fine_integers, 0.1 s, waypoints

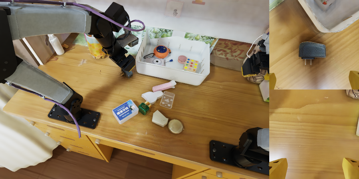R 256 -320 151, 21 2 -98, 8 -100 0, 64. L 246 182 104, 32 -22 -92, -56 -83 0, 88. Camera -198 20 560, 56 13 -82, 25 -97 1
25622,-32040,15092,-31090,-1288,-3300,6439,24621,18175,10428,28371,-8634,5770,8810

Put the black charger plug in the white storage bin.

25649,-31967,15050,-31117,-1355,-3246,6524,24698,18047,10252,28371,-8623,5888,8750
